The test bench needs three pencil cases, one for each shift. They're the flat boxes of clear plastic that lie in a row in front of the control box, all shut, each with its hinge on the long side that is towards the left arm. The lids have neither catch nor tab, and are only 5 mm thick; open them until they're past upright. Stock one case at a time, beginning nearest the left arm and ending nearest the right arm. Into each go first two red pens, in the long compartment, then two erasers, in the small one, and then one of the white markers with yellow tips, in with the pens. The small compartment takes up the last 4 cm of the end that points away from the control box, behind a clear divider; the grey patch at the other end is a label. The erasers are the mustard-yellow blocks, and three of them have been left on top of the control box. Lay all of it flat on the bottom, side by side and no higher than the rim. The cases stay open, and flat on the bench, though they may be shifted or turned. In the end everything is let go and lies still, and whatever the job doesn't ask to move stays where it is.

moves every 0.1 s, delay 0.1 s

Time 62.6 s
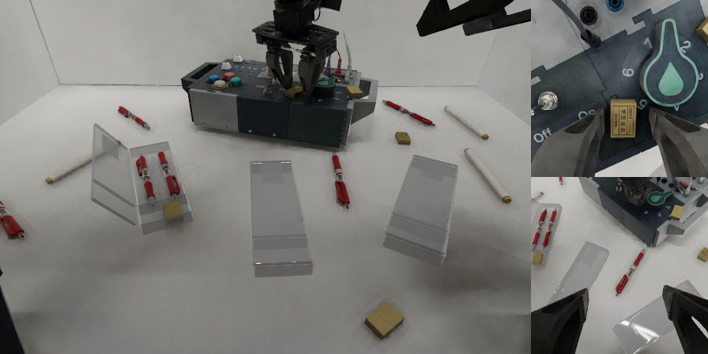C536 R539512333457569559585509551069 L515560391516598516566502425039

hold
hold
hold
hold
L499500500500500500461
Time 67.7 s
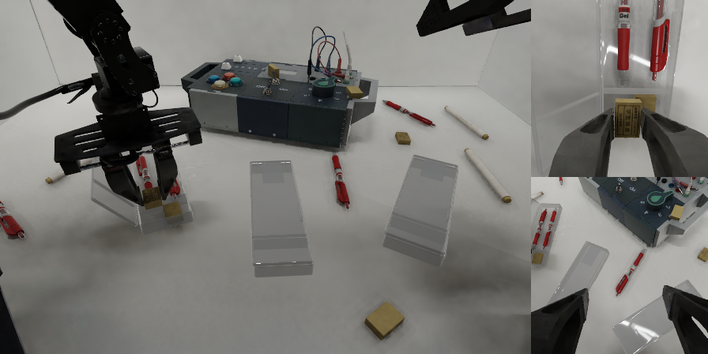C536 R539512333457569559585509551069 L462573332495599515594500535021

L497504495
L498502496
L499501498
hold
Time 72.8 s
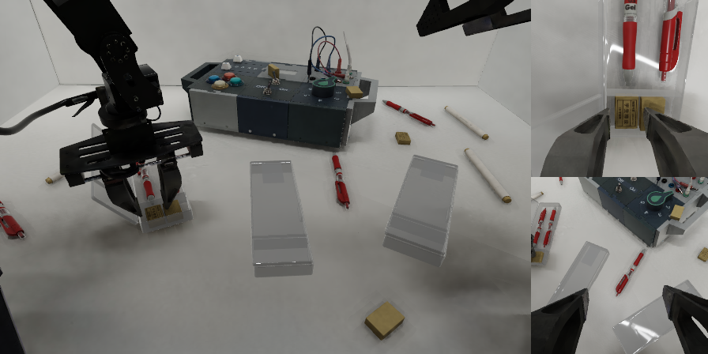C536 R539512333457569559585509551069 L462577332493599514593501537028

hold
L499488501
L497476503
L490460509501507499500
L484450515501514499500
L473449524501518498500
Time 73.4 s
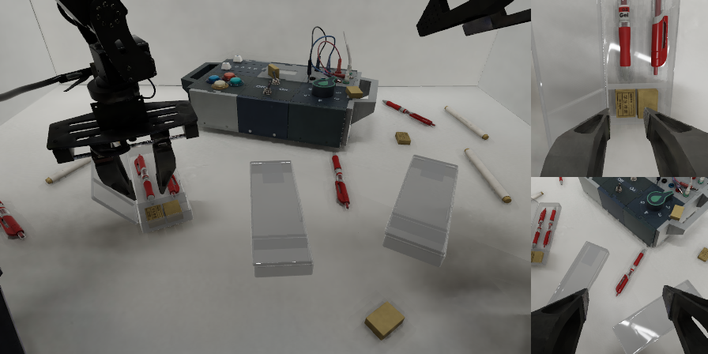C536 R539512333457569559585509551069 L460565334495599515596501527028

L467452528501519498500
L464469530501516498500
L466483530502513499500
L466492529502512499500
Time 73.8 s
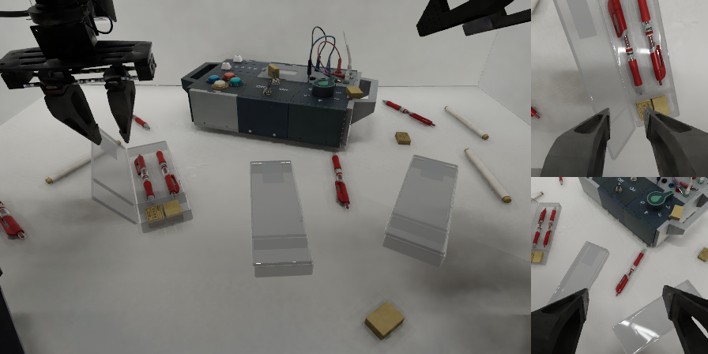C536 R539512333457569559585509551069 L448553342500599516600500503028

L477496521501507499500
L476499521501507499500
L474500524501510500500
L467500529502512500500
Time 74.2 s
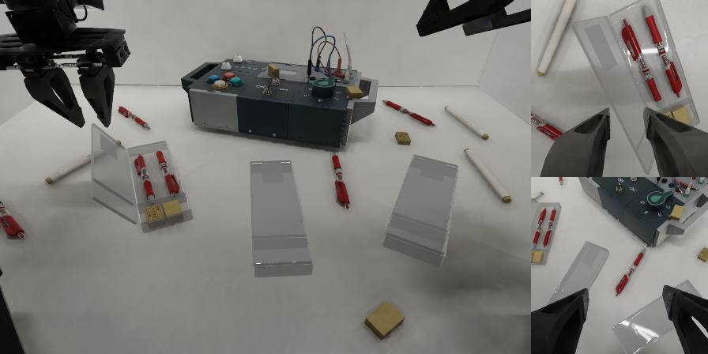C536 R539512333457569559585509551069 L440552350502599517599500488028

L474500522501507499500
L474501521501507499500
L472501524502510499500
L466501529502512500500
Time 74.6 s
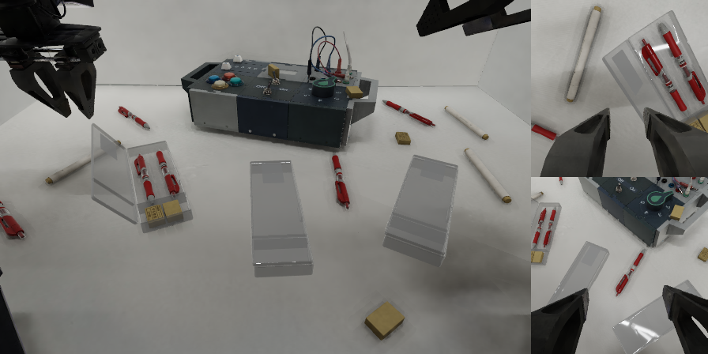C536 R539512333457569559585509551069 L431552357505598518597500474028

L474500521502507500500
L479511517502509500500
L482523516502513499500
L483523515503512499500
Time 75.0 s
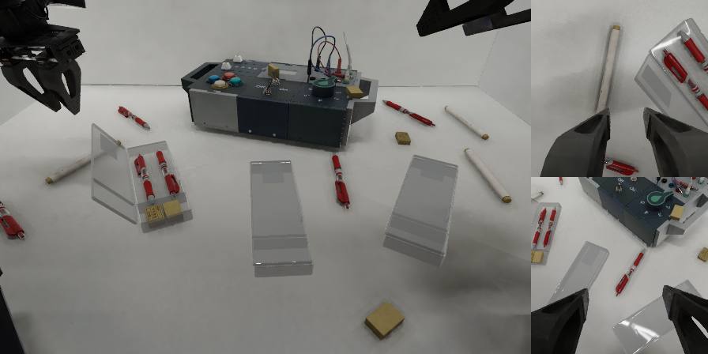C536 R539512333457569559585509551069 L424556363508598518591500459028

L487522511503507500500
L493521506502504500500
L496520504502503500500
L497517502
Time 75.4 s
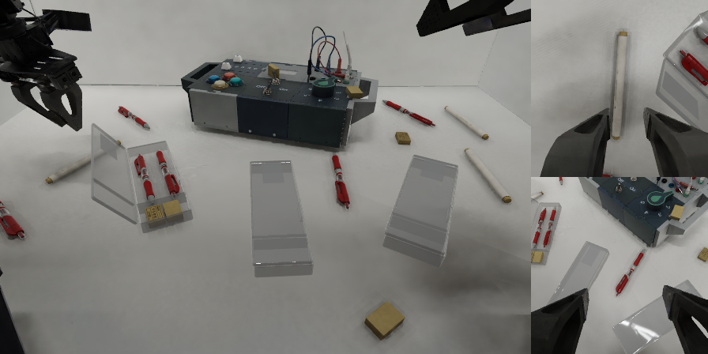C536 R539512333457569559585509551069 L421564366510598519587501451028

L496515500501501500500
L497513498
L497512496
L496511496500500499500
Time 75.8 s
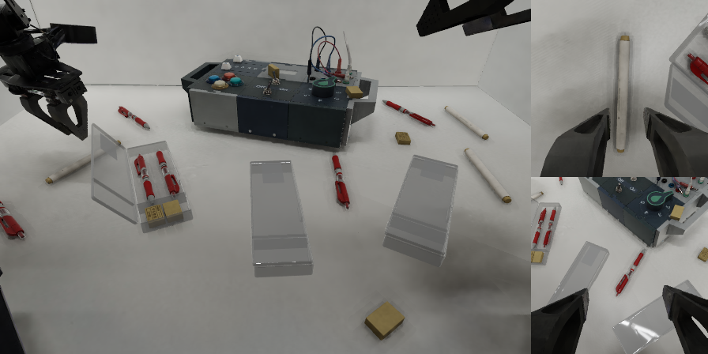C536 R539512333457569559585509551069 L421568367510597520586502449028

L497511496500501499500
L497511496
L497508497
L497505497
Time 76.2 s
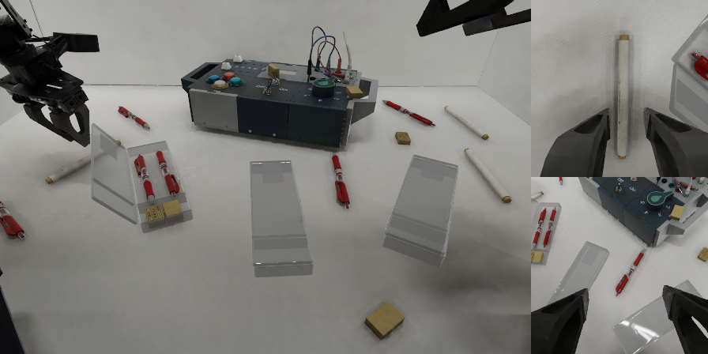C536 R539512333457569559585509551069 L421571367511597521585501447028

L497503496
L497502497
L497502496
L497502496
L497502497
L498501498
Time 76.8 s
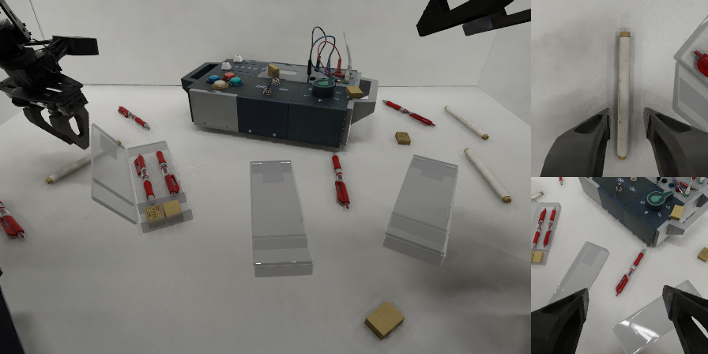C536 R539512333457569559585509551069 L420571366511597520585501448028

hold
hold
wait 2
L500508499
L499514499
